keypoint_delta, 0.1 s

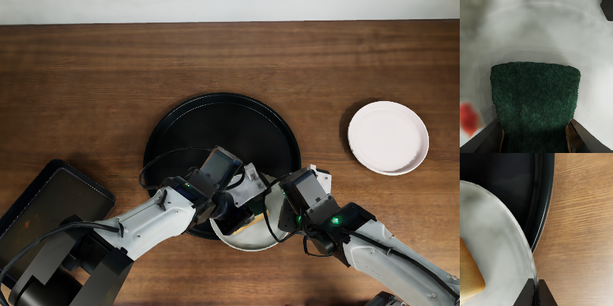R 140 848 205, -11 93 35, 97 18 -17, 3. L 36 862 210, 51 86 7, 51 -23 -83, 44. Camera 901, 1 93 37, 100 -1 0

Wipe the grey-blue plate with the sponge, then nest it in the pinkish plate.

R500500500505500499496499500 L484516513494504496497504487
